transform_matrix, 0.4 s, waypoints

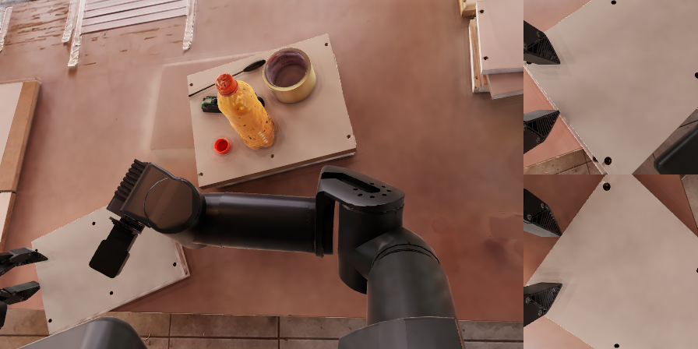R 430 130 63, 23 28 -93, 65 67 36, 55. L 402 416 65, 27 -23 -93, -75 56 -35, 54. Camera 76 -241 902, 39 17 -90, -24 -93 -28
right matrix: -0.727 0.648 0.228 0.430 0.687 0.672 0.278 0.130 0.027 0.358 -0.933 0.063; gripper: 0.055
left matrix: -0.604 -0.750 0.268 0.402 -0.796 0.558 -0.233 0.416 0.025 -0.354 -0.935 0.065; gripper: 0.054

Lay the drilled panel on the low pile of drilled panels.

right matrix: -0.738 0.634 0.230 0.433 0.673 0.673 0.305 0.152 0.039 0.380 -0.924 0.069; gripper: 0.052
left matrix: -0.620 -0.736 0.272 0.409 -0.783 0.558 -0.275 0.406 0.051 -0.384 -0.922 0.069; gripper: 0.052
